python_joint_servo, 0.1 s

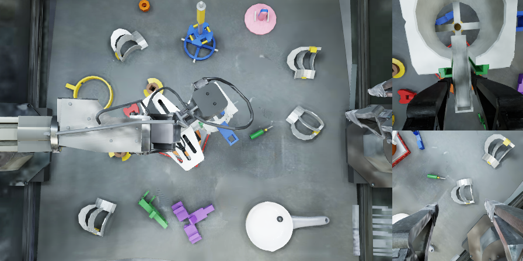R joints -23 -52 43 0 71 30, 72 -288 242, 19 40 -89, 64 -74 -20, 60. L joints 2 9 10 6 55 -38, 28 27 142, 9 -27 -96, -82 -57 8, 23. Camera -4 6 721, 6 0 -100, 0 -100 0
right.servo_j([-0.409, -0.907, 0.744, -0.007, 1.247, 0.519])
right.gripper.move(0.060)
left.servo_j([0.039, 0.157, 0.171, 0.109, 0.957, -0.655])
left.gripper.move(0.023)

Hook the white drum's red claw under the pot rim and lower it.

right.servo_j([-0.407, -0.911, 0.735, -0.007, 1.248, 0.516])
left.servo_j([-0.001, -0.011, 0.364, 0.049, 0.911, -0.606])
left.gripper.move(0.000)
